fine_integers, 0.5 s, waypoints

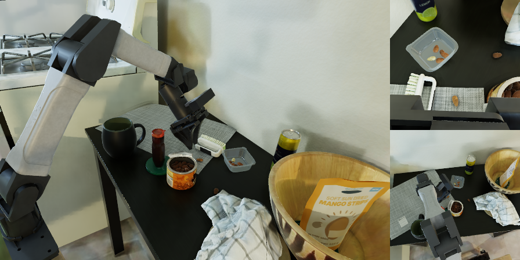R 464 -16 58, 22 -60 -77, -96 -28 -6, 29. Camera 1 -464 503, 62 59 -52, 71 -70 6
46387,-1589,5789,21068,-16206,8111,2858

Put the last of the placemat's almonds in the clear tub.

46260,-1378,4151,21036,-15820,7729,2948
